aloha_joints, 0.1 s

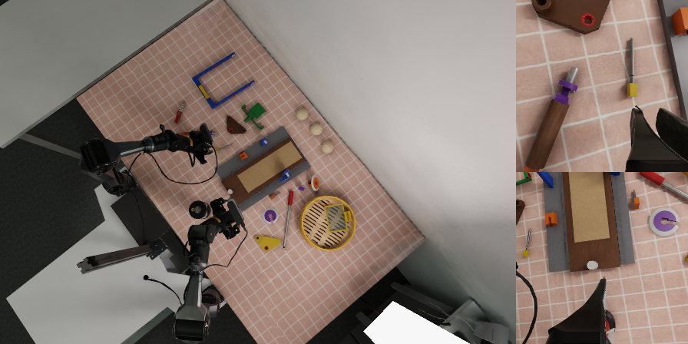R joints 47 85 -69 -20 60 67, 284 -98 190, 44 3 -90, -19 -97 -13, 86. L joints -13 99 -52 -27 23 23, 365 175 54, 40 -26 -88, -28 -95 15, 17. Camera 341 -178 1400, 9 11 -99, 78 -63 0
[-0.222, 1.722, -0.911, -0.465, 0.398, 0.406, 0.17, 0.825, 1.486, -1.205, -0.356, 1.046, 1.171, 0.86]

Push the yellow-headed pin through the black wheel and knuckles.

[-0.221, 1.723, -0.909, -0.462, 0.377, 0.397, 0.17, 0.820, 1.486, -1.199, -0.349, 1.050, 1.169, 0.86]
